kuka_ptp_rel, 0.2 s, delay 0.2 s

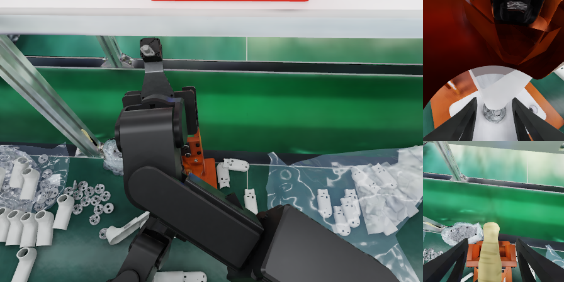R joints -79 23 69 -89 -58 -52 70, 614 -102 353, 71 9 -70, 12 -99 -1, 59. L joints 26 5 -49 73 14 26 -35, 517 -108 55, 79 -34 -51, -39 -92 0, 42. Camera 345 -206 764, 43 5 -90, 4 -100 -4

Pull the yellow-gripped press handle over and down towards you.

R: PTP_REL {A1 0.86, A2 -1.02, A3 -0.02, A4 2.78, A5 -0.09, A6 1.52, A7 -1.96}
R: GRIP(50.3)
L: PTP_REL {A1 -2.09, A2 -1.66, A3 -0.79, A4 4.75, A5 -1.46, A6 1.16, A7 -2.20}
L: GRIP(43.8)
